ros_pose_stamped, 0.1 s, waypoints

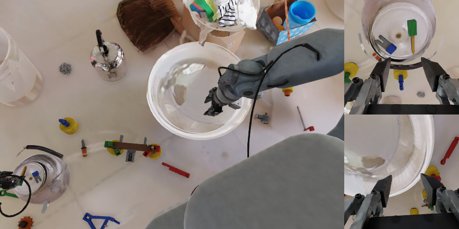R 342 -189 300, 15 23 -96, -86 52 -1, 49. L 427 563 249, 23 -12 -97, 68 73 7, 49. Camera 110 68 1198, 28 -14 -95, -44 -90 0
right_pose: {position: {x: 0.3422, y: -0.1890, z: 0.3001}, orientation: {x: -0.487, y: 0.862, z: 0.064, w: 0.126}}
right_gripper: {position: 0.0490}
left_pose: {position: {x: 0.4270, y: 0.5632, z: 0.2495}, orientation: {x: 0.365, y: 0.922, z: -0.014, w: 0.128}}
left_gripper: {position: 0.0490}

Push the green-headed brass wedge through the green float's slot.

right_pose: {position: {x: 0.3418, y: -0.1890, z: 0.3003}, orientation: {x: -0.485, y: 0.863, z: 0.065, w: 0.125}}
right_gripper: {position: 0.0496}
left_pose: {position: {x: 0.3993, y: 0.6064, z: 0.2479}, orientation: {x: 0.309, y: 0.940, z: -0.019, w: 0.146}}
left_gripper: {position: 0.0504}
